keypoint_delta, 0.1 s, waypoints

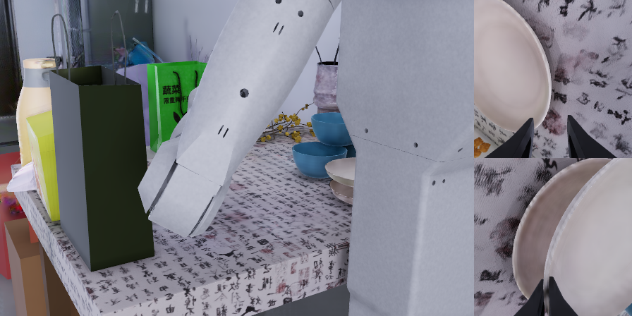R 397 390 1170, -43 88 17, -82 -47 34, 4. L -105 388 1180, -31 87 37, 60 49 -64, 29. Camera 461, 0 29 96, 100 0 0

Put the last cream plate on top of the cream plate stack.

R505505500497498500504502498 L498497505492496507498499500
